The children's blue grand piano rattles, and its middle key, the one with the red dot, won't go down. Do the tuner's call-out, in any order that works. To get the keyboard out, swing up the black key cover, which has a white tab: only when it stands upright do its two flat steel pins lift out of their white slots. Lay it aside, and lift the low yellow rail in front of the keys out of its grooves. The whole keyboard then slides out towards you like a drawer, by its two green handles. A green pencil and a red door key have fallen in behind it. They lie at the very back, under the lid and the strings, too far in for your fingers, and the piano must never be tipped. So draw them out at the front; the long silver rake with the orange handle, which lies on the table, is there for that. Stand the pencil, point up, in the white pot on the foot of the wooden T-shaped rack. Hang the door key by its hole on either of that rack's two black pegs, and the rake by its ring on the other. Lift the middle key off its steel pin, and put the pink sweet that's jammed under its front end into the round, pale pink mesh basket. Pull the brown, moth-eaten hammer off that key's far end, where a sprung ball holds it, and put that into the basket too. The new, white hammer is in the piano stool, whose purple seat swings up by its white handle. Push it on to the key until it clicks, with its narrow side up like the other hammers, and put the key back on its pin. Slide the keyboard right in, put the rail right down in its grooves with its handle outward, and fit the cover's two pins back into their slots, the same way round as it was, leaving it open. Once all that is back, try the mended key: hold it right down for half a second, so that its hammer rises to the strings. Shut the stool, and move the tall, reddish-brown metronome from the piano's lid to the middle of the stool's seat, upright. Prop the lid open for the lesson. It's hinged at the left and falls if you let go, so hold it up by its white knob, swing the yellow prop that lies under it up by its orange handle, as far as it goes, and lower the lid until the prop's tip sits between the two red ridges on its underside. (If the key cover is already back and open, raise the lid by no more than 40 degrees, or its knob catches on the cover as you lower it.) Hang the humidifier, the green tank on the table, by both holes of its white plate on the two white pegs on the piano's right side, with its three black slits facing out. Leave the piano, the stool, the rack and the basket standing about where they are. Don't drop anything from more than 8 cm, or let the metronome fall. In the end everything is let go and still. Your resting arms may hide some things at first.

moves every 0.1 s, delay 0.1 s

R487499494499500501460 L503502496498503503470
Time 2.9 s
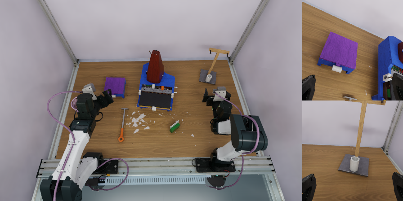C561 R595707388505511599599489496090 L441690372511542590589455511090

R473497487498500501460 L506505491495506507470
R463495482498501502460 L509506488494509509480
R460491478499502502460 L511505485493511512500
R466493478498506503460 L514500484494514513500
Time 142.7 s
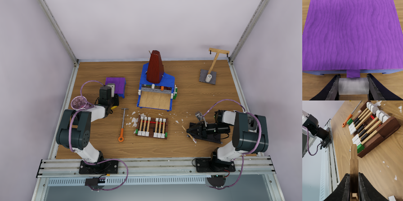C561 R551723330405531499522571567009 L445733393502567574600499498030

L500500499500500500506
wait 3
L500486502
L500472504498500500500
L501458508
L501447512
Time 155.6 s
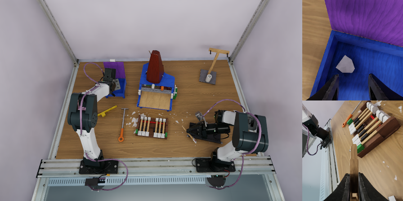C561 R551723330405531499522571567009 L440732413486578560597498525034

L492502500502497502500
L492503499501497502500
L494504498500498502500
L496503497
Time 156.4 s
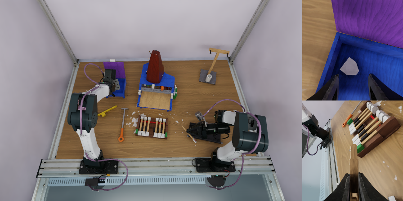C561 R551723330405531499522571567009 L439733414483577562596500527034

L498503502
L496505503500499499500
L496508505
L496508507
L497508509
L499506510
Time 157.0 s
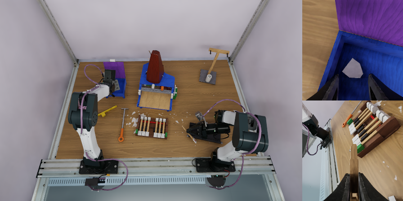C561 R551723330405531499522571567009 L438736414482577561596500528034

L504500509
L508498507
L510498505
L512498504
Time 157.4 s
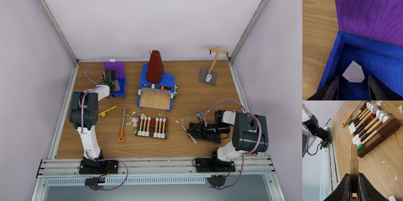C561 R551723330405531499522571567009 L437737415482577561596500529034

L513498503
L516498503
L517498503
L514498503
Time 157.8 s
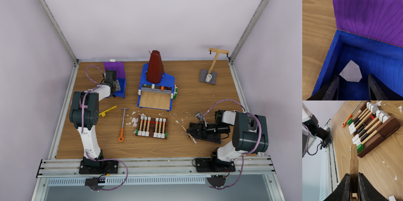C561 R551723330405531499522571567009 L438737415481576562595500530034

L511498503
L509498503
L509498503
L509498503
L509498503
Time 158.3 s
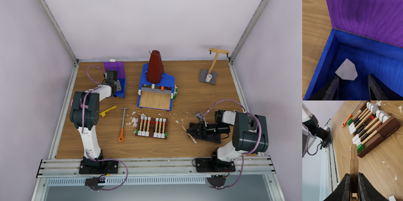C561 R551723330405531499522571567009 L440737415481576562595500530034

L507498502
L504498500
hold
hold
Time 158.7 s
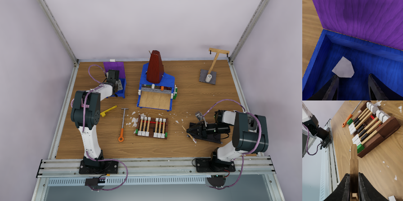C561 R551723330405531499522571567009 L442737416482577562596499529034

hold
hold
L499498500
L499498500
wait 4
L497497498500503500500
L495495495500505500500
L493496495500506500500
L489496494500506501500
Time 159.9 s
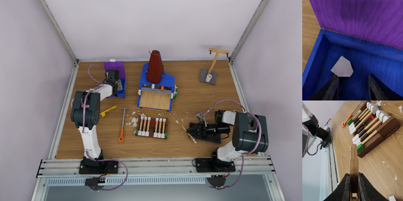C561 R551723330405531499522571567009 L442737415483577562596499527034

L489497494500504502500
L492499494500502502500
L495499499
L496499503501502502500
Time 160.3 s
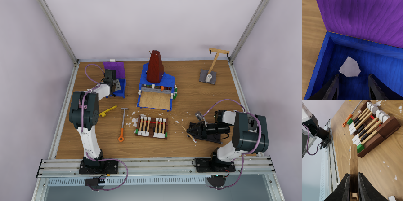C561 R551723330405531499522571567009 L440736415486578562597498524034

L495499506
L494500509
L494499510
L494501512
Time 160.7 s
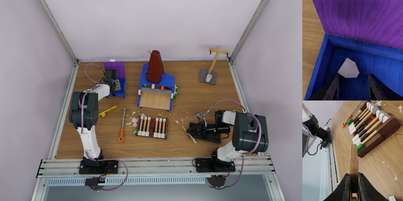C561 R551723330405531499522571567009 L440736416488577562598498522034

L494506511500501502500
L494509509
L494510506
L494509503
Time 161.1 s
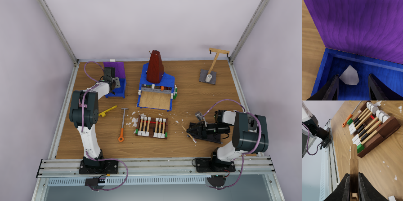C561 R551723330405531499522571567009 L440734419488576564598498522034

L495508502
L495506502
L495506502
L495506502
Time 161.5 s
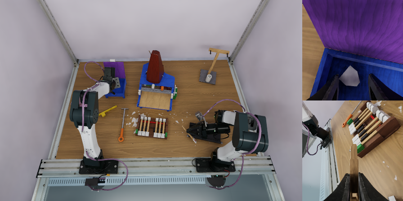C561 R551723330405531499522571567009 L440735419488576563598498521034

L495506502
L497504502
L499500502
L500498502
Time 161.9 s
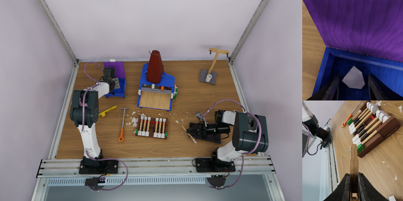C561 R551723330405531499522571567009 L439737419487577562598499521034

L500498501
L500498501
L500498501
L500498501
L500498501
L500498501
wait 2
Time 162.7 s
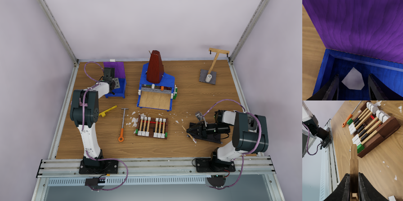C561 R551723330405531499522571567009 L439737420487577563598499521034

hold
hold
L505500502500507500500
L511500503500515500500
L511499503500514500500
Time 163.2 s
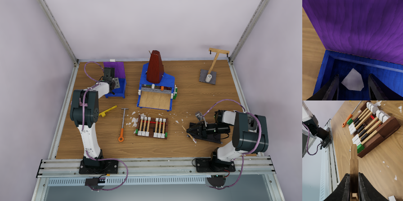C561 R551723330405531499522571567009 L439736420488577563598500519034

L511500502500518499500
L512500500499520499500
L513500498499523499500
L513501495500524499500
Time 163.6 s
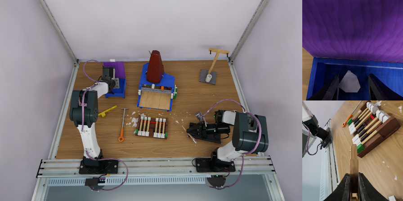C561 R551723330405531499522571567009 L441736421497577564600500505034

L515500494500525499500
L515500492500526499500
L516501490499527499500
L516501488499527499500
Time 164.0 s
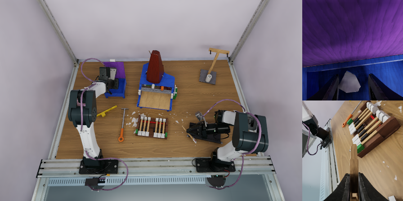C561 R551723330405531499522571567009 L443736421508576564599500487034

L514502489499521499500
L512502489498514498500
L510503490497509498500
L508503490496506498500
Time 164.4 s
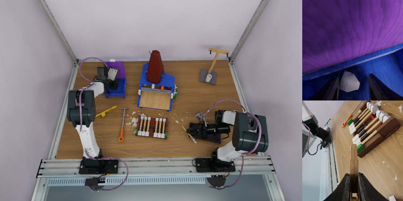C561 R551723330405531499522571567009 L445735421519575563595502469034

L506503490496505498500
L506503490496504498500
L505502492497503498500
L503501494498502498500
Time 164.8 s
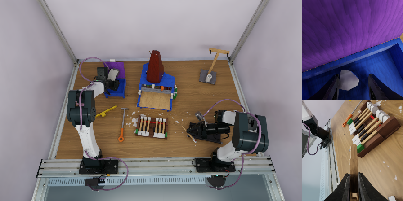C561 R551723330405531499522571567009 L446736419522576561594501466034

L501500496
L500499498
L499499499
L499498499
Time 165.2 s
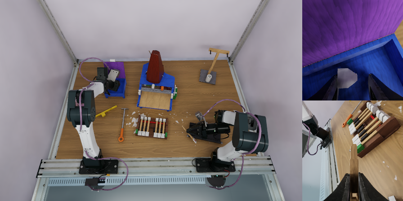C561 R551723330405531499522571567009 L448737418524577559593498464034

hold
L499498500
hold
hold
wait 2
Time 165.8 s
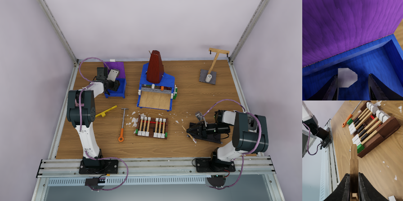C561 R551723330405531499522571567009 L447736418524577559593498464034

hold
hold
L499500500500499500466
L499500500500499500466
L499500500500499500481
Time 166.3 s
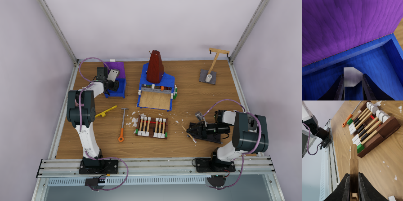C561 R551723330405531499522571567009 L447736418524577559593498464020

L499500501500499500481
L499500501500499500481
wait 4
R494495502507497499492 L497487494
R489489505514493498492 L494474487
R489489505514493498492 L494473487
R488486508518492498492 L498469480498501500490
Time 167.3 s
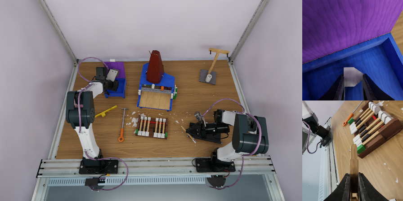C561 R550722329405532497520567571009 L447732416524576560594498465020

R488485511519492498492 L503474474495502498490
R489486511518492498492 L506485472492503498490
R489485512519492498492 L515489466488505496490
R490486512518493498492 L523493462485506493490
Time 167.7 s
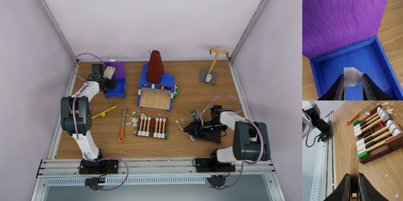C561 R547719330406534494515557581009 L446722413524576561594499465020

R488486511518492497492 L531495456482508491490
R491488510515493498492 L528495465485507491490
R491488510516493497492 L533491464485508490490
R492489511517493497492 L535488464485508490490
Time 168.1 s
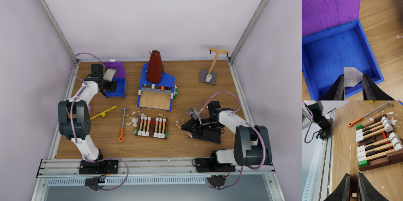C561 R543715332407536491509545589009 L449720403528581551593490464020

R489489510519492496492 L538484460484509489490
R491490509517493496492 L533482469488508490490
R491489510519493496492 L533479468488507490490
R491488511519493496492 L533480466486507489490
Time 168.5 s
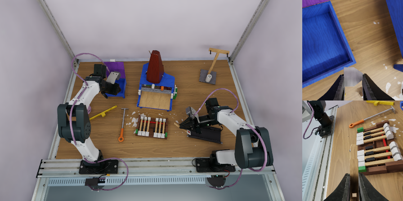C561 R540712333408538489503535594009 L457717392537585538590478462020

R489487512521492496492 L537479461484508488490
R492489511519493497492 L533481468487507490490
R491489511520493497492 L533481466486507489490
R491488511521492497492 L533480463485507489490
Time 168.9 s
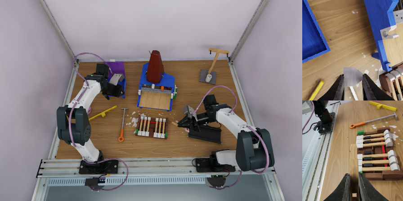C561 R538710334410541487498525597009 L464713384545585527586467461020

R488486511523491496492 L536478459484508488490
R491487511521492497492 L531480466487507489490
R491487511521493497492 L532479464486507489490
R491487511521492497492 L532478463485507488490
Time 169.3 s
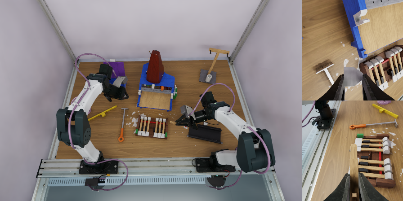C561 R535707335411544486491513599009 L471710375551584515582457462020

R488486511523491497492 L536476458483508488490
R490487510521492498492 L531479465486507489490
R490488510520493497492 L531477463485506489490
R490487510521493497492 L531477462484506488490
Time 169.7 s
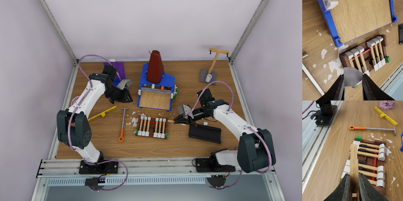C561 R532705336413547486484501599009 L478706366558582503577447464020

R488484512523491497492 L535475457482507487490
R490486512521493498492 L530477464485506489490
R491486512521493498492 L530476463485506489490
R490488511520492497492 L530474462484506488490
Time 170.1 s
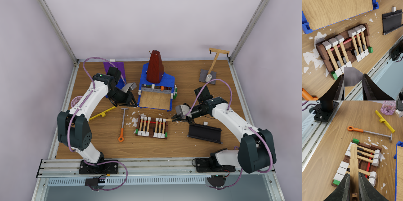C561 R530701338415550486477488597009 L485702357563577491571438468020

R488485511522491497492 L534472457482507487490
R490487510519493498492 L529475464485506488490
R494494508513495498492 L528475463484505488490
R497499506508498498492 L529474462483505488490
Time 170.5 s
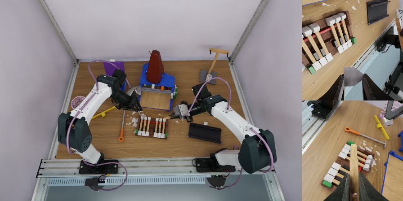C561 R527698339416553488470474592009 L492698348568571480565429472020

R498499506507498498492 L532473456481506488490
R497498506506499498492 L527478462483506489490
R497498505506499499492 L528482466482505490490
R498498505505499499492 L528486471483504491490
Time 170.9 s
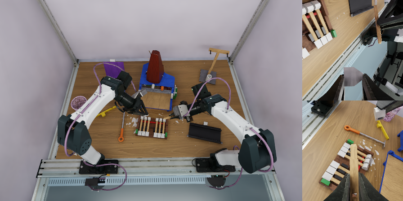C561 R527698340417554488469472591009 L500692339572563471558422476020

R499499504504500500492 L530488472483504492490
R499498504 L529490475485505492490
R499499503 L525495485488503493490
R499499501 L522499493490502494490
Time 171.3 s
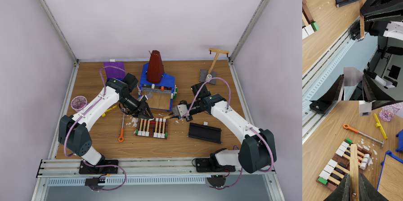C561 R526698340417555490468469590009 L506689333574556463554418482020

L520502497491502496490
L518504498492502497490
L518506499492502497490
L518505499493502497490
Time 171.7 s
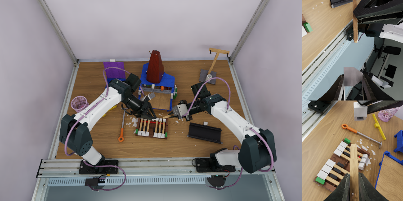C561 R526698341417555490468468589009 L510689333575554462552416484020

L518504499494503497490
L516504498494503497490
L513503498494503497490
L511501498495503497490
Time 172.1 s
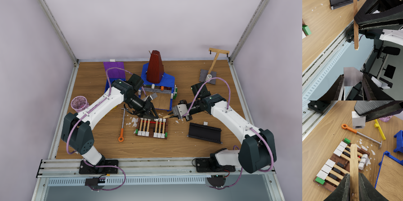C561 R526698341417555490468467589009 L512690334575554462553416485020

L510500497495503496490
L510500497495503497490
L510500496494503497490
L508500496495503497490
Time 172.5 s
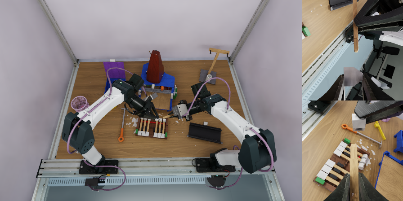C561 R526697341417555490468468589009 L513691334575553461552416486020

L506497498497502497490
L503494499
L501494500
L500497500
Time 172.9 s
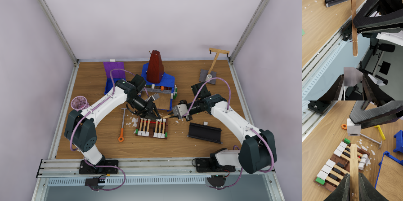C561 R526697341417555491469468589009 L515691333576550458550414488020

hold
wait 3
L502501500501500502490
L505502500501499503490
L505502500500499504490
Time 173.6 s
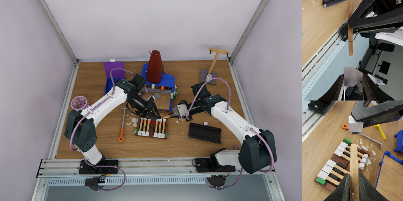C561 R526698341417555490469468589009 L515690333576549458549414488020

L506505502500498504490
L506507506501498504490
L504508507501498504490
L503508507501498504490
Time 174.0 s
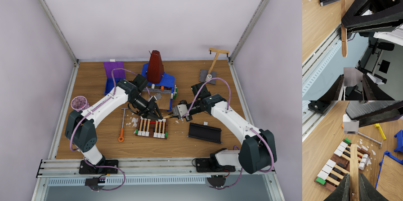C561 R526698341417555490469468589009 L517689332576549456549414488020

L501508507501498503490
L500507506501498503490
L500507506502498503490
L500507506502498503490
L500507506502498503490
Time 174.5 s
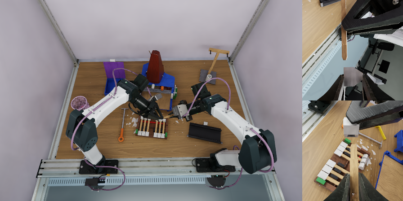C561 R526698341417555490469468589009 L517690333576549457549414488020

L500506504501498503490
L500504503
L499502501
hold
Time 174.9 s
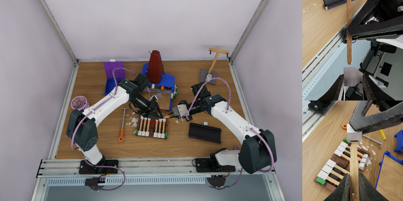C561 R526698341417555490469468589009 L518691334575552459552415488020

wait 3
L501501500
L503502500
L503502501
L503502501
L503502500
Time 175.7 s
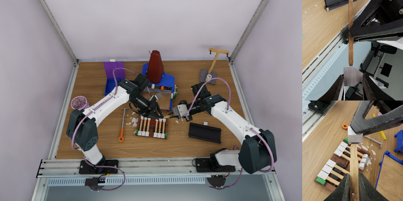C561 R526698341417555490469468589009 L518692335575552459552416488020

L502501499
L502500499
L502500499
L505502501
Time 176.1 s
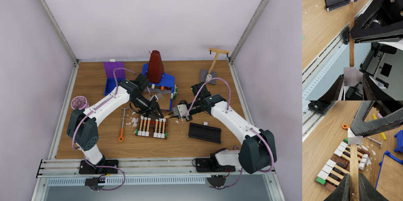C561 R526698341417555490469468589009 L518692335575552459552416488020

L508503503
L509504504
L509504506
R500498501 L509503507
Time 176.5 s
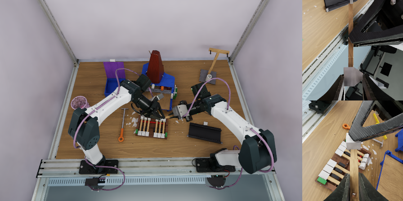C561 R526698340417555490468469590009 L520693335574552458552416489020

R499497502 L510503507
R499497502 L509502507
R499497502 L506501505
R499497502 L503500504
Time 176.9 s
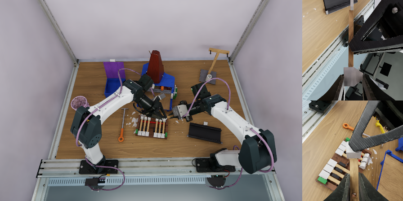C561 R526698340417556490468469590009 L522694336574552458552416489020

R499497502 L502499504
R499497501 L502499503
R499497502 L502499503
R499497501 L502499503
R499498501 L502499503
R499497501 L502499503
R499497501 L502499503
R499498501 L501499503
